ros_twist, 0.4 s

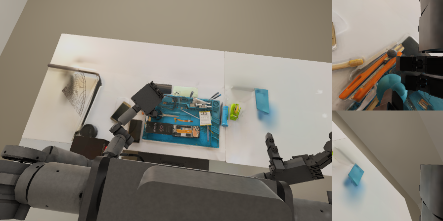R 250 -449 307, 93 1 -37, -2 100 -2, 162, tips -100 4 163, -213 -171 120, -192 -197 119, -51 -80 42, -35 -102 40. L 427 187 46, 15 26 -95, 99 2 16, 20, tips -109 62 137, -104 83 135, -78 96 136, -47 84 40, -29 104 40. Camera 87 50 1035, 29 4 -96, 14 -99 0

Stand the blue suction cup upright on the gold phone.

right_twist: {linear: {x: 0.000, y: 0.000, z: 0.000}, angular: {x: 0.00, y: 0.00, z: 0.00}}
right_gripper: {position: 0.162}
right_thumb: {thumb_x: 0.000, thumb_y: 0.000, thumb_z: 0.000}
right_index: {index_x: 0.000, index_y: 0.000, index_z: 0.000}
right_middle: {middle_x: 0.000, middle_y: 0.000, middle_z: 0.000}
right_ring: {ring_x: 0.000, ring_y: 0.000, ring_z: 0.000}
right_little: {little_x: 0.000, little_y: 0.000, little_z: 0.000}
left_twist: {linear: {x: 0.001, y: 0.000, z: 0.001}, angular: {x: 0.00, y: 0.00, z: 0.00}}
left_gripper: {position: 0.018}
left_thumb: {thumb_x: 0.000, thumb_y: 0.000, thumb_z: 0.000}
left_index: {index_x: 0.000, index_y: 0.000, index_z: 0.000}
left_middle: {middle_x: 0.000, middle_y: 0.000, middle_z: 0.000}
left_ring: {ring_x: 0.000, ring_y: 0.000, ring_z: 0.000}
left_little: {little_x: 0.000, little_y: 0.000, little_z: 0.000}
